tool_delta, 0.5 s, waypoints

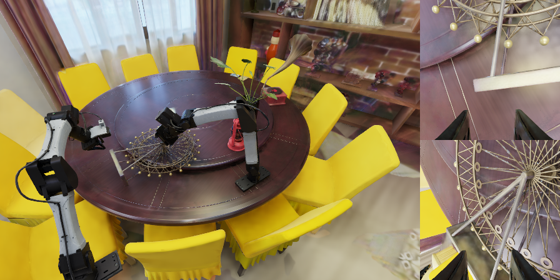R -255 650 760, -64 68 35, 63 73 -25, 34. L -524 644 714, 28 86 42, 43 28 -86, 36. Camera 861, 0 65 76, 100 0 0

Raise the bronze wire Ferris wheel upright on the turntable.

R476516520501505514499 L515497525496506514499
